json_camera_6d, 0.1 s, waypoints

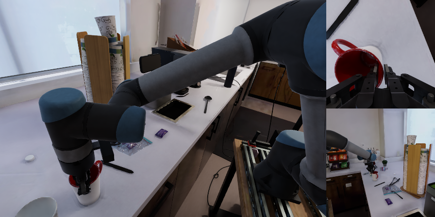R -224 225 455, -12 83 55, 47 53 -71, 12. Camera 536, 8 -87 -48
{"arm": {"position": [-0.224, 0.225, 0.455], "rotation": [0.877, -0.171, 0.449, 0.466, 0.534, -0.706], "gripper": 0.012}}

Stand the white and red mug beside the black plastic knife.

{"arm": {"position": [-0.223, 0.215, 0.448], "rotation": [0.877, -0.169, 0.449, 0.465, 0.535, -0.705], "gripper": 0.036}}
